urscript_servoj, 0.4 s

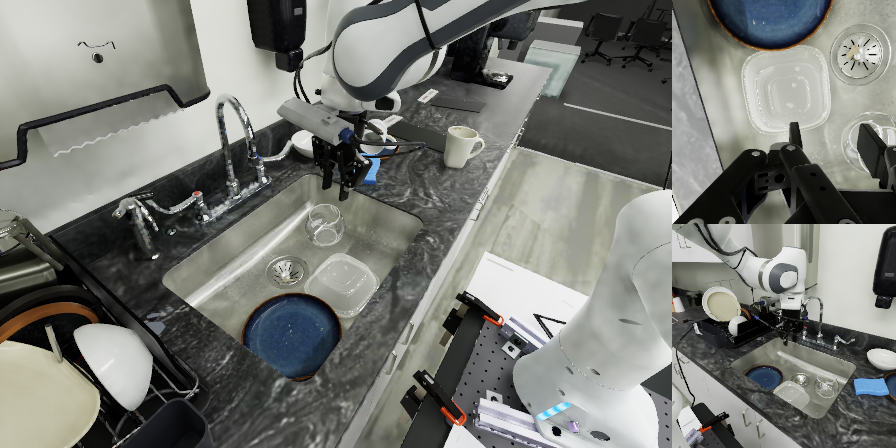R joints 17 -5 -17 -131 3 127 96, 506 9 162, 2 8 -100, 98 -18 0, 46. Camera 203 456 543, 42 -63 -66, -81 -59 5
servoj([0.2930, -0.0825, -0.3045, -2.2855, 0.0578, 2.2160, 1.6793])
rq_move(122)

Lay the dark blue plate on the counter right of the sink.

servoj([0.4014, 0.1267, -0.1701, -2.1635, 0.0306, 2.2431, 1.7994])
rq_move(121)
